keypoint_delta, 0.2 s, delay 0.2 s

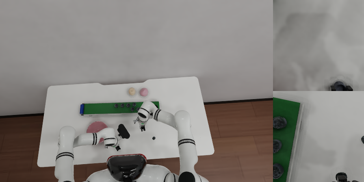R 17 1226 267, -6 100 -4, 26 -3 -96, 1. L -150 1274 151, 0 100 1, 55 1 -84, 26. Camera 1296, -1 92 40, 100 1 0

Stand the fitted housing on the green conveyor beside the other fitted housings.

R482495490502500495490499503 L472504479563489525549490546
